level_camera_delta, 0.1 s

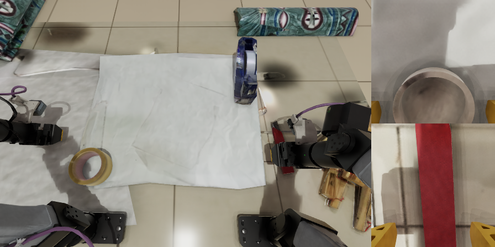R 296 513 120, -1 98 22, 100 1 0, 56. L -458 531 194, 2 96 27, 100 -1 -5, 80. Camera 546, -1 92 40, 100 1 0

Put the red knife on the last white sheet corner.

R502487515511497499499 L500500500500500500501
